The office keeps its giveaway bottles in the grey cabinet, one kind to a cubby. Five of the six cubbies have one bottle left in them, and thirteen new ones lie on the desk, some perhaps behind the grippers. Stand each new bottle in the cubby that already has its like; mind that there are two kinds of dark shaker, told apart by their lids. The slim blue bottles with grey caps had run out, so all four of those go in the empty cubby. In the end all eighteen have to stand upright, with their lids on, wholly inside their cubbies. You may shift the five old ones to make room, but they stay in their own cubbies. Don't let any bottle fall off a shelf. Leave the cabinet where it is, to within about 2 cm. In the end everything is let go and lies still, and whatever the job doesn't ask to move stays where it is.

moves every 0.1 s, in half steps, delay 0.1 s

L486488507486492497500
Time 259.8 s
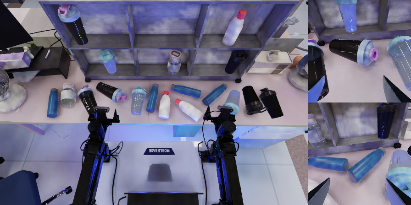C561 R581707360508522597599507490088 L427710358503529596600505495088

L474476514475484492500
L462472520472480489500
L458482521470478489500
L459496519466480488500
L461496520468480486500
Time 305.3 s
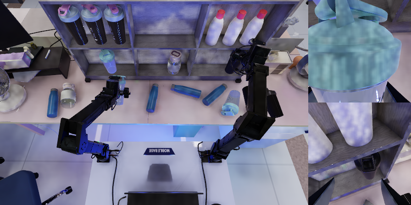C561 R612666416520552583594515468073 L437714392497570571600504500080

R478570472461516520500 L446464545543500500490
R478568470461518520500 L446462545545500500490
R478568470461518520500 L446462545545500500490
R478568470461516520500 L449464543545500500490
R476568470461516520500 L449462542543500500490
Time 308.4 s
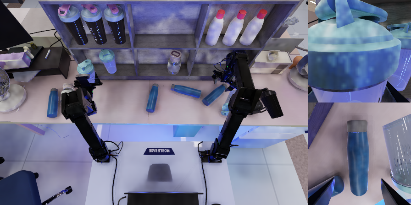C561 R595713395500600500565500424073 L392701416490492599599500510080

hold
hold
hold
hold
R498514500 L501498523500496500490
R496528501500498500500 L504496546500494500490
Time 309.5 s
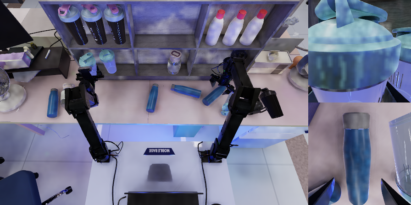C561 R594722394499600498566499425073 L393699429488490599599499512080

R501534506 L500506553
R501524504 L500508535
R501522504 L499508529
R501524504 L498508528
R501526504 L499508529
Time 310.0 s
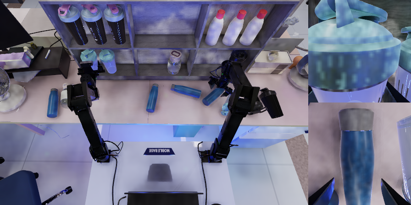C561 R594728394499600499566500425073 L393700439488490599599499512080

R501516504 L500506516
R501514504 L499508512
R501514502 L499510512
R500516502 L501512515
R500516502 L501510515
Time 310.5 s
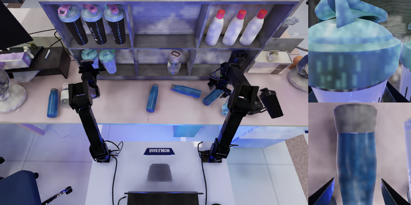C561 R594732394499600499566500425073 L393701443488491599599499512080

R501516502 L499510514
R501514502 L500508510
R501508504 L501506506
R501504502 L501502504
hold
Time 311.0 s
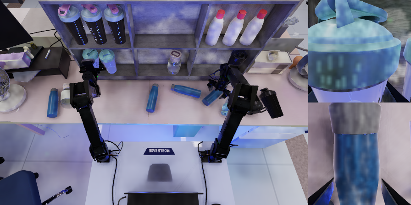C561 R593734395499600499566500425073 L393703445488491599599499512080

hold
hold
hold
hold
hold
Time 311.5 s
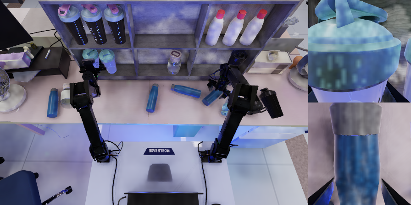C561 R594734395499600499566500425073 L393703446487491599599499513080

hold
hold
R500500500500498500460 L500500500500498500514
R500500500500498500460 L500500500500498500508
R500500500500500500460 L500500500500500500507
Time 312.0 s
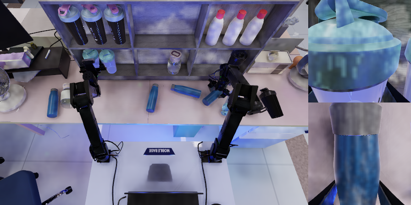C561 R594734395500600499566500425057 L393703446487491599599499513082

R500500500500500500460
R500500500500500500460 L500504498
R500500500500500500460 L500504498
L500504498
R500480500 L502506482
R500458500 L504508464
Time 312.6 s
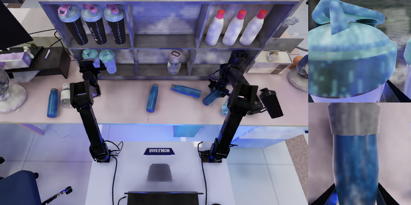C561 R594734395500600499566500425052 L393703445487491599599499513086

R493436503507496497490 L505502454
R485424503514494495490 L505494454
R471420508521490490490 L503496453500500500500
R467422511526488487490 L503498451496500501500
R462426512528486484490 L495498452486498499500
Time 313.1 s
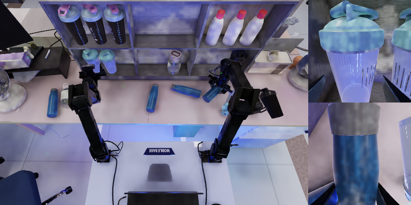C561 R590721396502600507570504428052 L394705435487494599599499513086

R462428514530486484490 L486500454476498498500
R457430517532488485490 L480506462468496497500
R457432517532488485490 L479514468464496498500
R457432519532488485490 L482520471464498496500
R457430519534488485490 L480520471464498496500
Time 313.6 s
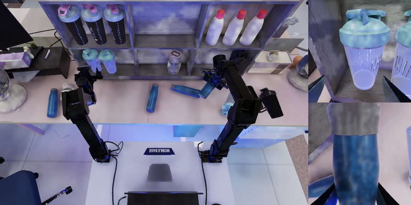C561 R579706398510595529579510439052 L390703425484512598599501516086

R457430519535490483490 L480520473464498496500
R455428518535490483490 L479514475466498496500
R456430521534490485490 L479510475466498496500
R456428521534490485490 L479512475466498496500
R456428521536490486490 L478512472466498496500
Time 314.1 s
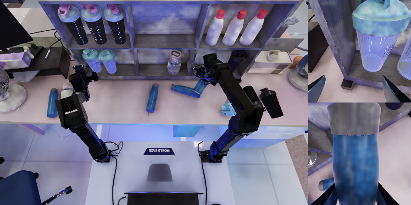C561 R567693401515585551586514451052 L385705419483537591598502518086

R454426520536490486490 L478512472466498496500
R454424520536490486490 L478512470466498496500
R456424521536490486490 L478510470464498496500
R456422523536490486490 L477510468464496496500
R456420523538492486490 L475510467462496497500
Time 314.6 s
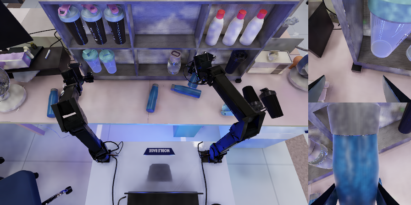C561 R555680404516569570592514465052 L379706414482559579598504519086

R454420522538492486490 L473514465462496497500
R454414522538492488490 L474518463460496497500
R456416523538490488490 L474520461458496494500
R455414524540490489490 L474518461458496494500
R453416524540492489490 L473516459458496496500
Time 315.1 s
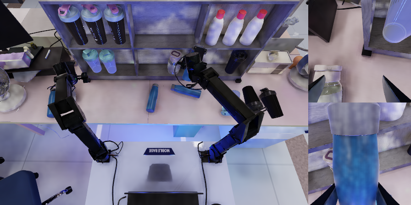C561 R543667408514549586597511478052 L373706408482578560598507520086

R454418522537492490490 L473516457458496496500
R452420522535492490490 L475516457458496496500
R454416522537492490490 L475516457458496494500
R452412522537492492490 L476514455456496494500
R452412522537490492490 L474512453456496494500
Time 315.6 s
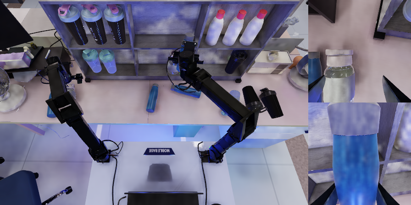C561 R531653413509527596599505489052 L366707401483592535597511520086

R473434512525494498490 L486512464470496497500
R475440511523496497490 L489512467474498498500
R473440510523496497490 L488506471474498496500
R469438509523494499490 L484506470472498496500
R483450504518498502490 L492508473480498497500
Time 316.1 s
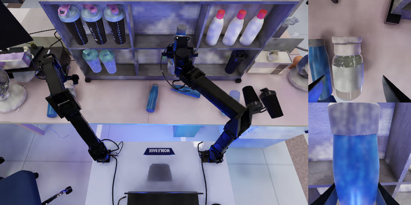C561 R523644417504512599600499496052 L361708396484598515597513520086

R487454503514498503490 L494508474482498498500
R485456503514498503490 L493504478484498498500
R485458503512498503490 L491506477484498498500
R487460501512498503490 L493506478486498499500
R489462502512498503490 L494506480488500497500
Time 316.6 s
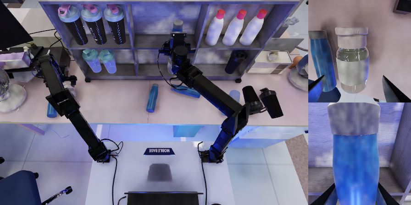C561 R519639419502507600600497498052 L358708392485599505597514520086

R489462502511498505490 L494504482488500497500
R490462500511498505490 L494504480488498497500
R490462500511498505490 L496506481488498499500
R492466498511500505490 L498506483490500500500
R497472497509500504490 L499504487492500498500
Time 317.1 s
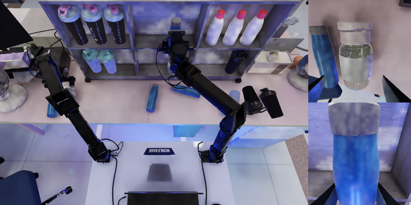C561 R517637420501504600600496499052 L357708391485599501597514519086

R499474496507500506490 L500502490494500499500
R501474496507500506490 L502504490494500499500
R501476496507500506490 L504504493494500499500
R501476496507500506490 L502504492494500499500
R501480496505500505490 L501504494
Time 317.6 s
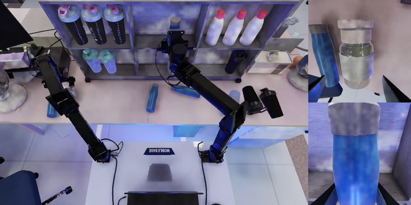C561 R516636420501503600600496499052 L357709390486599499597514519086

R503484497 L501502496
R502492499
R502496499
R502496499
R502496499
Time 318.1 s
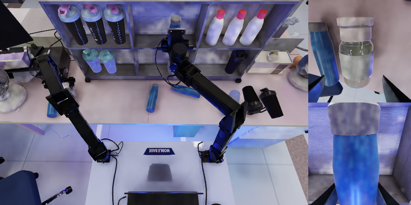C561 R516634420501501600600498499052 L357709389486599498597514519086

hold
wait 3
R500498527 L499520498500498500500
R500498553 L495540495
R498506569 L492550498
R496520571495498495490 L487540503505496503500
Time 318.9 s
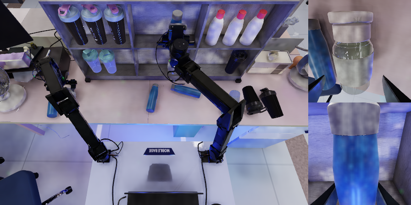C561 R518630425502499600600500498052 L357715388488599495597513519086

R491518545495496497490 L489520504505498503500
R493514537 L489518504505498503500
R494510536 L489522502
R495514538 L489524502
R496518528 L491512502
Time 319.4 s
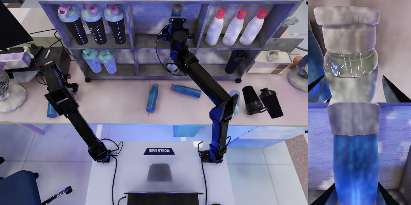C561 R518631436502500600600500498052 L356723388487599496597513520086

R493520521 L493510503
R494518519 L494512501
R495520519 L494514501
R494520517 L494514501
R494518517 L496514501
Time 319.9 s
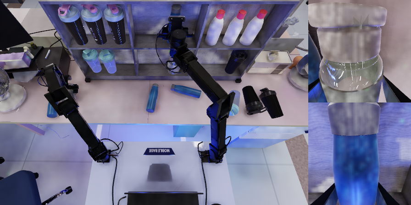C561 R518634440502501600600499498052 L355727388486599497597514520086

R494516517 L496516501
R496514516 L496514501
R498510510 L496508499
R497508505 L496504499
R495506503
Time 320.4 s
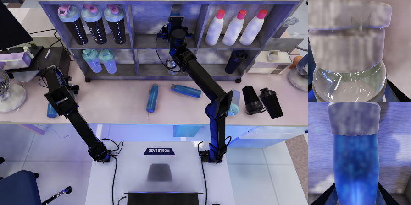C561 R518635442501502600600499499052 L354729388486599497597514520086

R495506503
R495508503
R495506503
R497506503
R498506501
hold
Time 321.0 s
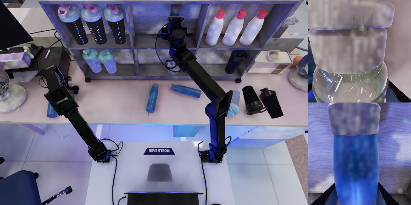C561 R517636443501502600600499499052 L354730388486599497597514520086

hold
hold
R500500500502500499514 L500498500500500500460
R500500500502500499511 L500498500500500500460
R500498500500500500509 L500498500500500500460
R502502500 L500498500500500500460
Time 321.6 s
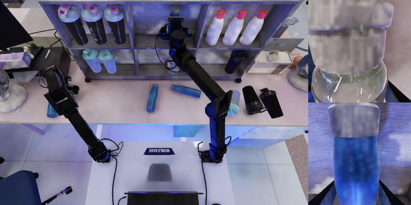C561 R517636443501500600600499499062 L354730388486599498597514520085

L500498500500500500460
hold
R501504480 L500480500
R500504457 L502460500
R497496444 L514444503503502503490
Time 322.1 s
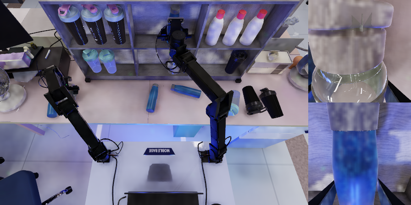C561 R517637441500503600600498500062 L354728388487599497597513520085

R499488442 L523438505509504506490
R509500443501496496500 L544442506514508511490
R516510440497490487500 L557446511518510512490
R525518446495480478500 L562458517520510513490
R529522453496472474500 L559464518523510516490
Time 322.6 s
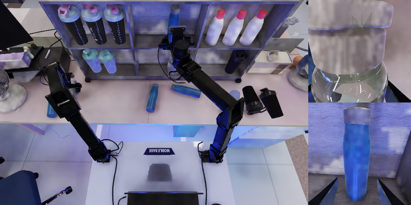C561 R519638426495504600600493505062 L364718388483598504597516516085

R535532465492468471500 L559468518523508516490
R536536469493468470500 L559466520525508516490
R534540471491466469500 L559468522525508514490
R533542473491466469500 L559470522525508514490
R535546473489466469500 L559472522527508515490
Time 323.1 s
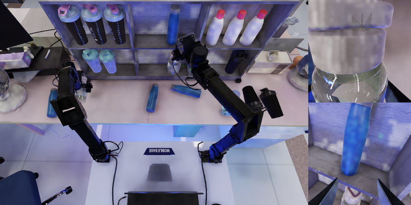C561 R529645418473513595592474529062 L380714389476595519597522510085

R537548474489466469500 L560472524528508513490
R537548474489466467500 L560470526530508511490
R539548474491466467500 L560470526532506512490
R539550474491466469500 L562470527532506512490
R539552474489464469500 L561470529532506512490
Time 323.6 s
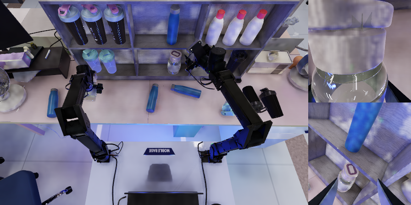C561 R539654412455528585574458553062 L396711391473589536596527505085

R539552474489464469500 L561468531535506510490
R541550475489464469500 L561466531535506508490
R541550475489464469500 L563466531537506507490
R541554473489464469500 L563466531538506505490
R541554473489464469500 L563464531538506503490
